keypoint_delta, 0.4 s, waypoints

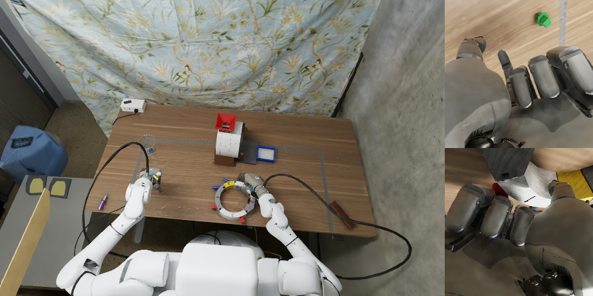R 96 1294 600, -50 86 11, -22 0 -98, 21, tips -34 -156 233, -32 -188 233, -9 -152 134, 12 -153 130, 32 -157 124. L -298 1224 552, -10 99 -13, -28 10 95, 23, tips -53 152 226, -52 184 227, -23 155 127, -2 156 126, 18 164 119. Camera 1329, 1 84 54, 100 -1 0

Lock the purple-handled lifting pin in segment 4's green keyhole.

R510499509495500474506501515t500500500m500500500 L436504481499501504519502503t500501500i500500500m500500500
